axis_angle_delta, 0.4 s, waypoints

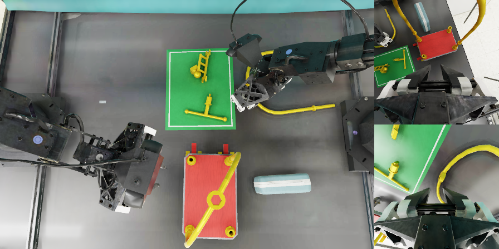R 99 -147 20, 0 5 -100, 55 -83 -4, 35. L -119 83 173, -17 -57 -81, -96 27 1, 29. Camera -134 3 680, 23 5 -97, 2 -100 -4

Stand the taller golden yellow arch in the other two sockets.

right position: -0.2 -0.4 -0.2; rotation: -0.94 0.15 0.31 0.5; gripper: 3.6
left position: 0.0 0.0 0.0; rotation: 0.58 -0.53 -0.61 0.3; gripper: 3.0
